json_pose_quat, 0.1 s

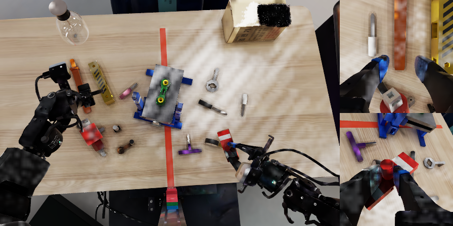R 195 -163 106, 61 65 -46, 78 -40 47, 14. L 369 256 68, 38 14 -92, 28 -96 -3, 34. Camera 154 1 750, 22 -2 -98, -5 -100 1
{"right": {"position": [0.195, -0.163, 0.106], "rotation": [0.066, -0.660, -0.542, -0.517], "gripper": 0.014}, "left": {"position": [0.369, 0.256, 0.068], "rotation": [0.042, -0.969, -0.138, -0.200], "gripper": 0.034}}

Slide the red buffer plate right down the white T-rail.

{"right": {"position": [0.192, -0.144, 0.118], "rotation": [0.032, -0.616, -0.599, -0.510], "gripper": 0.000}, "left": {"position": [0.366, 0.257, 0.059], "rotation": [0.043, -0.969, -0.147, -0.195]}}
